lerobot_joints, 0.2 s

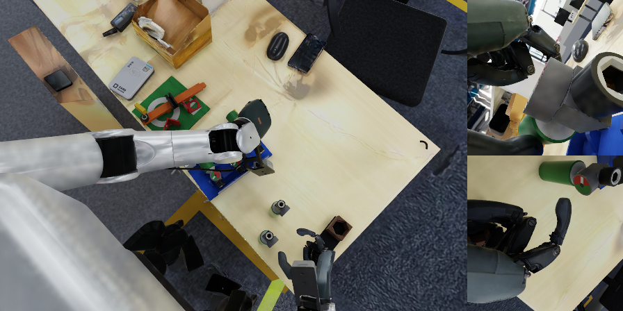R joints 2 -24 38 -94 -1 -4 -16, 291 -124 137, 6 93 -36, 98 1 19, 42, tips 23 99 130, 2 155 142, -23 94 76, -48 99 82, -69 120 74. L joints -36 0 -46 -57 -72 -44 29, 450 152 74, 1 53 -85, -97 21 11, 33, tips 20 -63 79, 9 -140 139, -18 -102 65, -33 -120 76, -54 -128 64. Camera 180 -41 901, 23 20 -95, 66 -75 0
{"right_j1.pos": 1.6, "right_j2.pos": -23.8, "right_j3.pos": 38.5, "right_j4.pos": -94.0, "right_j5.pos": -1.1, "right_j6.pos": -4.3, "right_j7.pos": -15.5, "right_grip.pos": 44, "right_thumb_x.pos": 23.2, "right_thumb_y.pos": 98.6, "right_thumb_z.pos": 130.0, "right_index_x.pos": 2.5, "right_index_y.pos": 155.0, "right_index_z.pos": 141.7, "right_middle_x.pos": -22.6, "right_middle_y.pos": 94.1, "right_middle_z.pos": 76.0, "right_ring_x.pos": -47.5, "right_ring_y.pos": 98.8, "right_ring_z.pos": 82.4, "right_little_x.pos": -69.0, "right_little_y.pos": 120.5, "right_little_z.pos": 74.2, "left_j1.pos": -36.4, "left_j2.pos": 0.1, "left_j3.pos": -46.3, "left_j4.pos": -57.1, "left_j5.pos": -71.6, "left_j6.pos": -44.4, "left_j7.pos": 29.5, "left_grip.pos": 28, "left_thumb_x.pos": 19.5, "left_thumb_y.pos": -62.9, "left_thumb_z.pos": 79.1, "left_index_x.pos": 9.5, "left_index_y.pos": -139.7, "left_index_z.pos": 139.2, "left_middle_x.pos": -17.9, "left_middle_y.pos": -101.5, "left_middle_z.pos": 65.4, "left_ring_x.pos": -32.9, "left_ring_y.pos": -120.0, "left_ring_z.pos": 75.9, "left_little_x.pos": -54.1, "left_little_y.pos": -128.1, "left_little_z.pos": 63.9}

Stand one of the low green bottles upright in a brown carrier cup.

{"right_j1.pos": 4.2, "right_j2.pos": -20.7, "right_j3.pos": 40.4, "right_j4.pos": -86.6, "right_j5.pos": -1.3, "right_j6.pos": -5.1, "right_j7.pos": -23.2, "right_grip.pos": 60, "right_thumb_x.pos": 23.3, "right_thumb_y.pos": 92.9, "right_thumb_z.pos": 131.1, "right_index_x.pos": 2.3, "right_index_y.pos": 160.7, "right_index_z.pos": 142.1, "right_middle_x.pos": -22.6, "right_middle_y.pos": 94.1, "right_middle_z.pos": 76.0, "right_ring_x.pos": -47.5, "right_ring_y.pos": 98.8, "right_ring_z.pos": 82.4, "right_little_x.pos": -69.0, "right_little_y.pos": 120.5, "right_little_z.pos": 74.2, "left_j1.pos": -36.8, "left_j2.pos": -0.8, "left_j3.pos": -47.0, "left_j4.pos": -53.3, "left_j5.pos": -72.2, "left_j6.pos": -41.6, "left_j7.pos": 29.1, "left_grip.pos": 0, "left_thumb_x.pos": 19.5, "left_thumb_y.pos": -62.9, "left_thumb_z.pos": 79.0, "left_index_x.pos": 9.4, "left_index_y.pos": -139.5, "left_index_z.pos": 139.1, "left_middle_x.pos": -17.9, "left_middle_y.pos": -101.5, "left_middle_z.pos": 65.4, "left_ring_x.pos": -32.9, "left_ring_y.pos": -120.0, "left_ring_z.pos": 75.8, "left_little_x.pos": -54.1, "left_little_y.pos": -128.1, "left_little_z.pos": 63.9}
